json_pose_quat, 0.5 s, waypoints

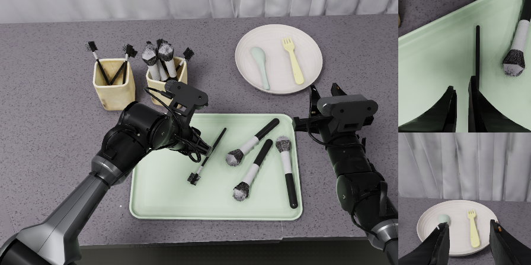R 454 -234 194, 98 11 -16, 11 -99 -2, 36. L 397 29 104, 36 -27 -89, -51 -86 6, 15. Camera 8 -2 857, 47 1 -88, 1 -100 -1
{"right": {"position": [0.454, -0.234, 0.194], "rotation": [0.042, -0.761, -0.033, -0.646], "gripper": 0.036}, "left": {"position": [0.397, 0.029, 0.104], "rotation": [0.087, 0.939, -0.253, 0.214], "gripper": 0.015}}

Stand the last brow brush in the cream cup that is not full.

{"left": {"position": [0.368, 0.011, 0.046], "rotation": [0.038, 0.956, -0.253, 0.142]}}
